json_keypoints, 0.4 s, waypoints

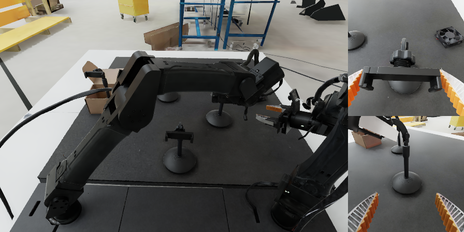R 306 -310 144, 68 68 -28, 70 -71 -1, 71. L 355 -183 195, 86 -1 -51, -3 -100 -2, 89. Camera -207 -4 561, 76 2 -65, 2 -100 0
{"right": {"points": [225.0, -391.7, 177.9, 274.2, -277.7, 145.0, 338.6, -342.5, 143.6]}, "left": {"points": [251.3, -181.4, 256.2, 353.3, -237.4, 194.4, 356.1, -128.3, 196.3]}}

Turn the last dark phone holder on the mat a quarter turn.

{"right": {"points": [232.3, -386.9, 189.9, 279.0, -272.5, 155.7, 343.6, -335.8, 151.9]}, "left": {"points": [252.9, -175.3, 297.9, 353.9, -231.7, 234.3, 357.7, -121.5, 238.2]}}
